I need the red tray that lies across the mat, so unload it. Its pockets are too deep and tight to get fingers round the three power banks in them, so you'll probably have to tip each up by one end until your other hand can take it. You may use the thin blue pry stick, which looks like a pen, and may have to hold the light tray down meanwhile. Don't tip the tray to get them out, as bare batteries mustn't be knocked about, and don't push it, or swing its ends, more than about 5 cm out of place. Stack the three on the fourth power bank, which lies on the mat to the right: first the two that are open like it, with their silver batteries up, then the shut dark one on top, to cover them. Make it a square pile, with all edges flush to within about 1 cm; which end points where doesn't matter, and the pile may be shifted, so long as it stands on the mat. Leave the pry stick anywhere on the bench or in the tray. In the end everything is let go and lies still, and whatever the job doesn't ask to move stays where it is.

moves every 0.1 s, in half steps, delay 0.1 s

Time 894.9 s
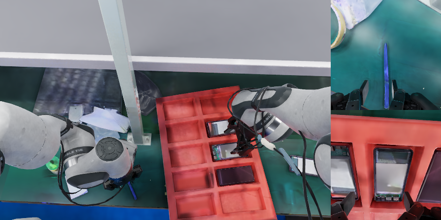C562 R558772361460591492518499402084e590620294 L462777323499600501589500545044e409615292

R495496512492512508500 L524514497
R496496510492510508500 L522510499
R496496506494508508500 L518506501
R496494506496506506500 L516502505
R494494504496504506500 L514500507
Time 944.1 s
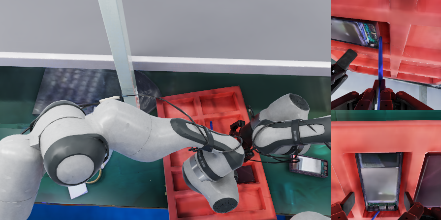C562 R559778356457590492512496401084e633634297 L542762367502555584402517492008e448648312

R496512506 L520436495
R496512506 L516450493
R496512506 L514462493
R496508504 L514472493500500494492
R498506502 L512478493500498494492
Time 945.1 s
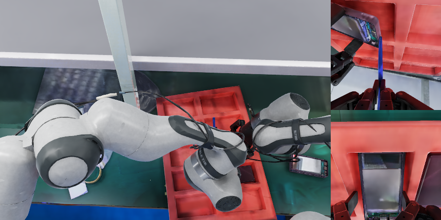C562 R559777358456590493511497401071e633634296 L543755368502553584402516493008e447645311

R503496484496498502478 L515482485498506500492
R499494484496498502480 L515482483499514514492
R497492484496498502480 L513482485499520526492
R495482484496498502480 L511482483500524532492
R493472484 L503484488502524536492
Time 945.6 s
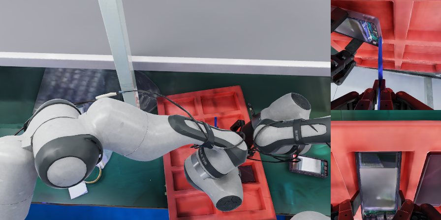C562 R559776357456589493512498401065e633633295 L545753367505554584400510499008e447644311

R495464486 L494488494501516528492
R497462488 L488492499501510522492
R500462490 L484500501499504516492
R500464490 L480506501499502514492
R500464490 L478512499497500512492
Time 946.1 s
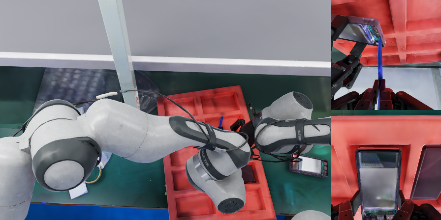C562 R558772357455589493512498401065e634632293 L547749366506552585400501507008e447643309

R498464492 L478514499497500512492
R500462494 L478516499496500510492
R502468500 L482516497498500508492
R506474502 L486514499
R508480502 L490508498
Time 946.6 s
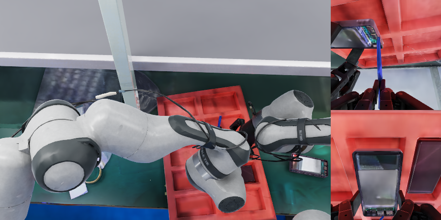C562 R557769355455589492512497401065e634630290 L546751366504554584400497507008e447643309

R510482502 L492502498
R510484502 L496498500
R510488500 L506486502
R506494500 L510482504
L512482503
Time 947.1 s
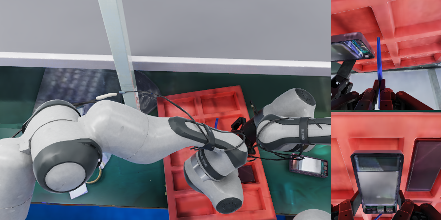C562 R558767355455589492512497401064e634629288 L543753366503555584400494507008e447643309

L510482504
L510486504
L508492504
L504498502
hold
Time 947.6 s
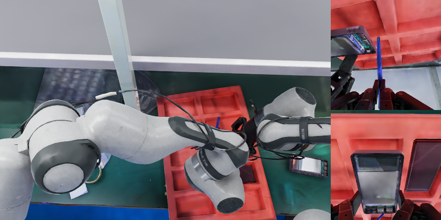C562 R559767355455589491512496401064e634629288 L544751366504554584400495507008e447642308

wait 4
L500504502
L500504500
L500504500
L498504500
L500504500
hold
hold
hold
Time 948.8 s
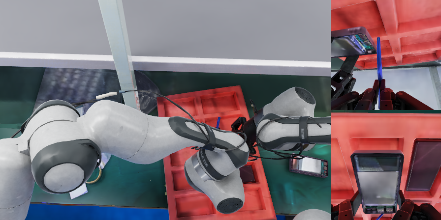C562 R558767355456589491513496401064e634629288 L545751366504554584400495508008e447642308

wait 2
R528500495500504500490 L500500494
R558500489 L501502484
R579500484500506500490 L501504476
R597500477502508500490 L502508462500498498492
R601500471504510498490 L501510448
R595498467504510496490 L501512440500498498492
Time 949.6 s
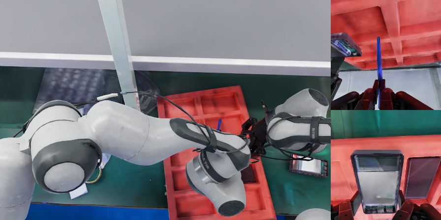C562 R569768355455589493507496400064e637629283 L546752363504554584400496507008e447643308

R592500465504512494490 L499512432500498498492
R594500465504512492490 L495514430500496498492
R594502465504512492490 L491514432500496498492
R598502465504512490490 L489514440500496498492
R598504465504512490490 L485514449500494498492
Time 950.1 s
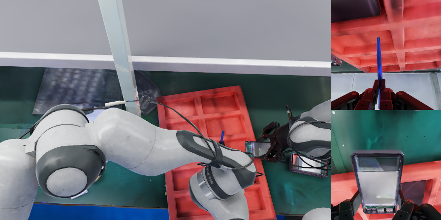C562 R586768352454589499496496400064e641628272 L548754352506554584400499507008e450644306

R596504465504512490490 L484514455
R596504465504512490490 L484514465500494498492
R594504465504512490490 L485514471
R588504466504510490490 L483514477
R567504471502506490490 L483510483
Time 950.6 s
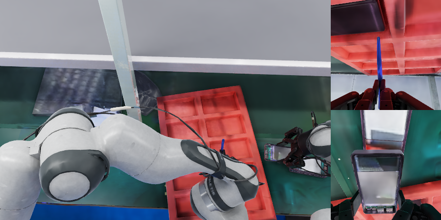C562 R604769349456590505484498401064e642626263 L548757346506554584400502506008e452645305

R555504473502502490490 L483506485
R547506476502500490490 L485504489500496500492
R547506476500498490490 L485502489
R545508476500498490490 L485502489
R543508478500496492490 L485502489
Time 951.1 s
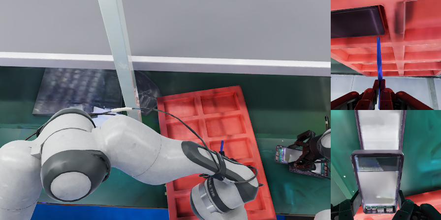C562 R613769347458590508478499403064e642626259 L548758346506554584400503505008e453645305

R539506480500496492490 L488500491
R537504482502496492490 L490498494
R535504482502494492490 L494496500
R535504482500494492490 L494494502
R533504482500494494490 L496492504
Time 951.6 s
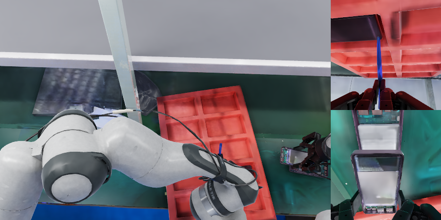C562 R617770345458590509476499403064e642626257 L546759344504554584400502503008e453645304

R527504485500494494490 L498492502
R521504485500494494490 L500494500
R515504485500494494490
R513502485500494494490
R513502487502494494490 L502504498
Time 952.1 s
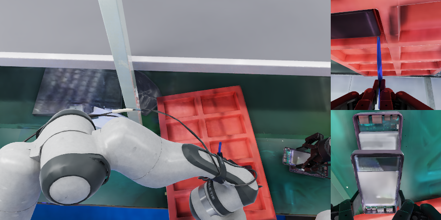C562 R619770345459591509476499403064e642626257 L546758344504554584400502503008e453644304

R513502487502494494490 L502504500
R511502487500496494490 L502504500
R506502490 L502504500
R500500492 L502504500
R498500494
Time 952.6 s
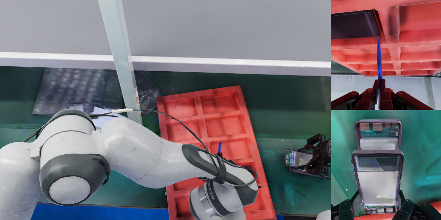C562 R621770344460591509478500402064e642626256 L546758344504554584400502503008e453644304

hold
hold
hold
hold
R498500504
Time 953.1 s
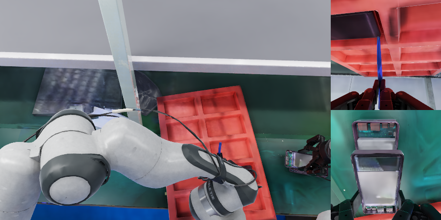C562 R621770343461592508479499402064e640625256 L546758344504554584400502504008e453644304

R498500504
R498500504
R498500504
R498500504
R514500501 L502508502500502500492
R528502501 L502512502500504502492
R532502500 L502514502
R536506498 L502514500
R534508498 L504514500
R530510497 L506514500
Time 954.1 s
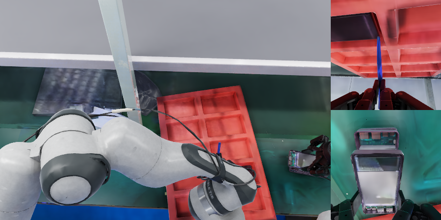C562 R625770343462592509477500403064e641625256 L545759345504555584400502504008e453644304

R522508499 L506512500
R514510499 L508510500
R510512502500496504490 L508510500
R506516502500496504490 L510508500
R502518504500496504490 L510508500
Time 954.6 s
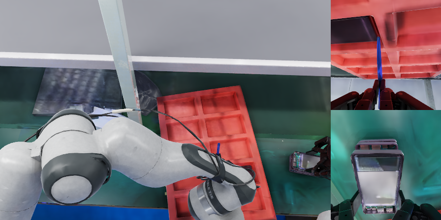C562 R629772342463592509476500403064e641625255 L545760344504555584400501504008e453645304

R498518508502496506490 L510506500
R498516510502496504490 L510506500
R498512510502496504490 L508506500
R498510510 L506504500
R498508510 L504502502
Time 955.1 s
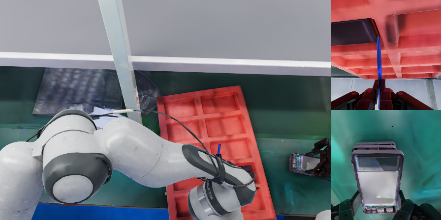C562 R629773341462592508477499403064e643626256 L546761344505554584400501505008e453645304

R500508510 L504498502
R500508510 L502496502
R500506510 L502496502
R498504508
R498502504
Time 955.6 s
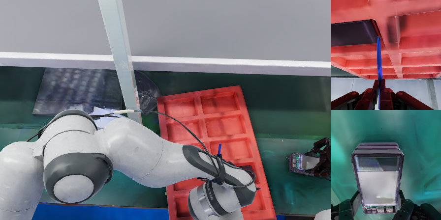C562 R629774342461592508478500402064e644627257 L546761344506554584400502506008e453646304

hold
hold
hold
hold
hold
R500500496500500500520 L498502500500500504492
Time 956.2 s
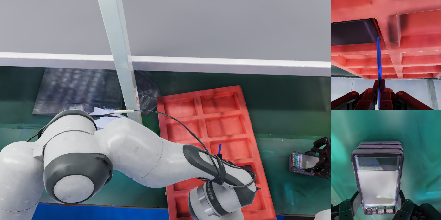C562 R629774343461591509478500402064e645628257 L546761344506554584400502506008e454646304

R500498496500500500520 L498502498500502508492
R500490496500500500520 L498502498500504510492
R500480496500500500512 L498500498501506512492
R472468495 L500500498501506512492
R445460489498498500500 L500500500500506510492
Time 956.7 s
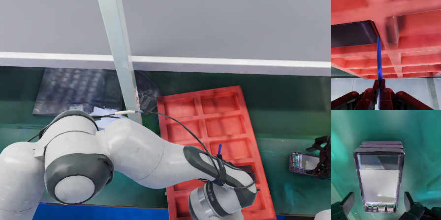C562 R629773343461591510479501402084e645628256 L546761344505553584400499507008e454646304

R423458482 L500502500498504508492
R411472474492496502500 L500504498498504508492
R406486469492494500500 L500506496498502506492
R406496469490492500500 L500508496498502506492
R433500475492498500500 L500508496
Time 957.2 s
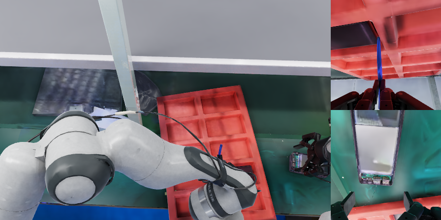C562 R612768342458590507487502401083e641625254 L546762344505553584400497508008e454646304

R433502479494498498500 L500508496
R429506483496496498500 L500508496
R415506486496494498500 L500510496
R433506489 L498508498
R431508491496496498500 L498508498
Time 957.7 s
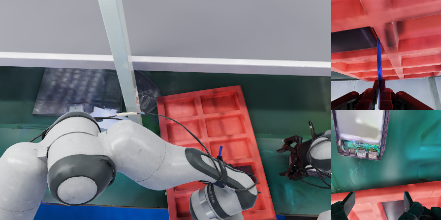C562 R599768339456590502494499400083e640625257 L547763343505554584400496508008e455647304

R429510489496494498500 L498506498
R417512488496492500500 L498506498
R437510489 L498506498
R435514489498496500500 L498506498
R431516487498496500500 L498506498500500502492
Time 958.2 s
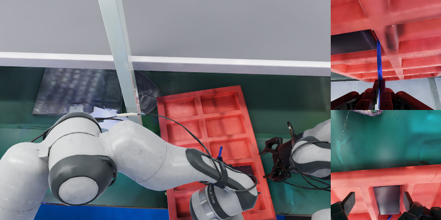C562 R584769337455589497503498400083e639625264 L547764343505554584400496508008e455648304

R425516486498496500500 L498506498
R435514489 L498506498
R441512491498500500500 L498506498
R452514492 L498504498
R460514494498504500500
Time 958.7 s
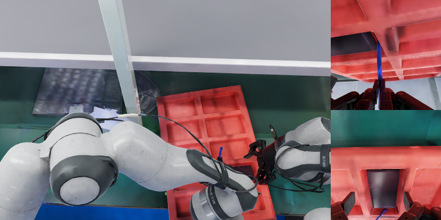C562 R571772335455589493511498401083e637625273 L547764342505554584400496508008e456648304

R464512494498504500500
R468510496
R474508497498506500500
R478506497498506500500
R480506497498506500500e499506516
